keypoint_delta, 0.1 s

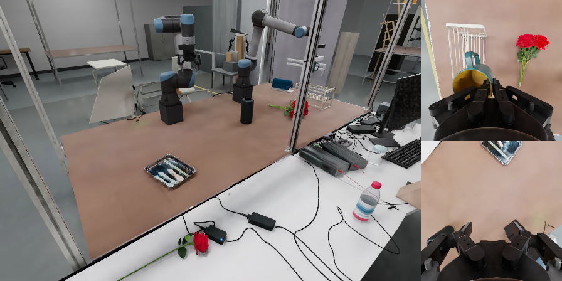R -133 307 1389, 0 100 -1, -100 0 7, 85. L 862 379 1971, 0 100 0, -78 0 -62, 6. Camera 777, 0 51 86, 100 1 0

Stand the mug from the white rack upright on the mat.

R500500500 L462467486506500505496500497
